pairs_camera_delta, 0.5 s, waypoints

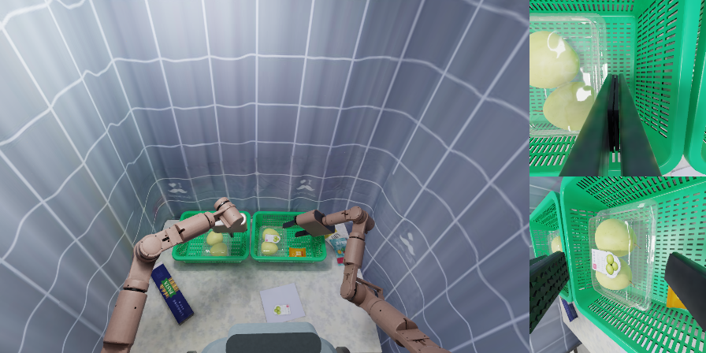R 123 245 1284, -70 32 64, 69 54 49, 82. L -147 262 1274, 1 50 86, 100 -3 0, 0. Camera 1229, 3 -69 -72

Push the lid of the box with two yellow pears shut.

R: position x=+0 y=+0 z=+0 grip=+1 | L: position x=-1 y=+24 z=+21 rotation rx=-0.3 ry=-0.2 rz=+0.0
